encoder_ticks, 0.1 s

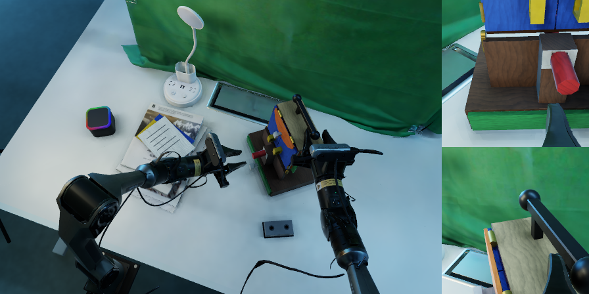R joints 22 91 -59 -6 -18 10, 462 -107 278, 90 39 -18, 38 -92 -7, 40. L joints -19 103 -48 55 -39 -28, 400 65 129, 59 -72 -36, -78 -62 -4, 30. Camera 31 -19 1020, 39 15 -91, 35 -94 0
2297,3087,1374,1977,1841,2160,40,1831,3217,1502,2678,1601,1725,30

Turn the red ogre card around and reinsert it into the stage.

2297,3087,1374,1976,1841,2160,40,1835,3214,1506,2684,1596,1722,30
